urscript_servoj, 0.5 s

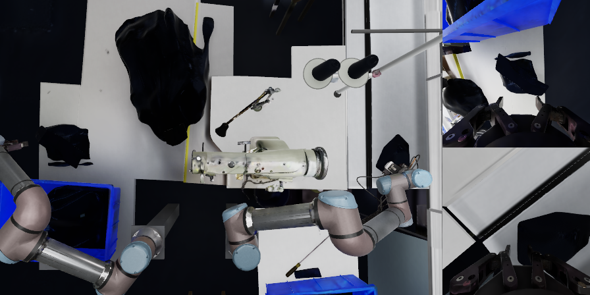R joints 15 -33 65 -132 -92 54, 328 -1001 43, 0 -17 -99, 78 -62 11, 44. L joints 142 -27 46 -95 -119 60, 484 854 82, 26 -47 -84, 13 88 -45, 79. Camera 406 -92 1485, 4 -2 -100, 0 -100 2
servoj([0.2602, -0.5761, 1.1412, -2.2969, -1.6091, 0.9458]) # right
rq_move(126) # right
servoj([2.4799, -0.4681, 0.8014, -1.6549, -2.0785, 1.0530]) # left
rq_move(24) # left

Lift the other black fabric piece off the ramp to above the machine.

servoj([0.2598, -0.5623, 1.1339, -2.3027, -1.6087, 0.9449]) # right
rq_move(22) # left
